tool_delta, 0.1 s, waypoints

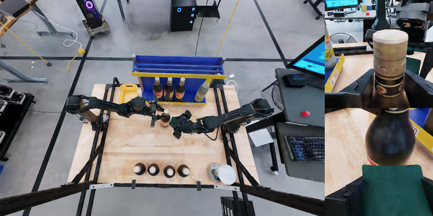R 69 788 256, -70 58 41, 49 -2 87, 51. L 23 731 286, 98 18 -11, -11 0 -99, 28. Camera 929, 0 91 41, 100 0 0

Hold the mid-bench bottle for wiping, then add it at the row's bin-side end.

R501501516500500500460 L497501500497498499472
